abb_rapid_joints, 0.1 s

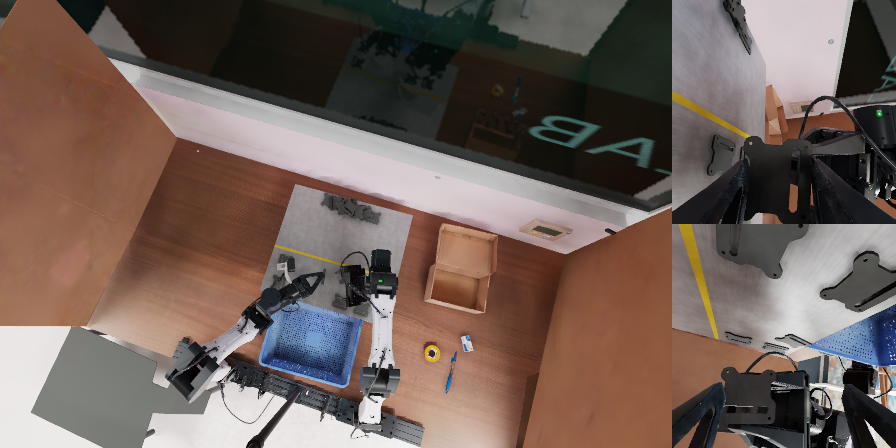R joints 14 121 117 -84 -44 80, 369 -33 218, -15 69 -71, -92 -37 -17, 77. L joints -24 85 35 42 16 -77, 380 33 223, 76 -64 -13, -1 -21 98, 40. Camera 228 -86 1475, 25 10 -96, 31 -95 -1
T_ROB_R: MoveAbsJ [13.6,120.7,117.1,-84.3,-44.5,79.7], vmax, fine, tool0;
T_ROB_R: g_MoveTo 77.3;
T_ROB_L: MoveAbsJ [-24.3,85.0,35.1,42.3,16.5,-77.4], vmax, fine, tool0;
T_ROB_L: g_MoveTo 39.5;

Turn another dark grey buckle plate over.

T_ROB_R: MoveAbsJ [10.8,124.7,115.7,-82.4,-59.7,90.5], vmax, fine, tool0;
T_ROB_R: g_MoveTo 77.5;
T_ROB_L: MoveAbsJ [-25.6,87.4,32.8,51.3,16.4,-89.0], vmax, fine, tool0;
T_ROB_L: g_MoveTo 0.0;
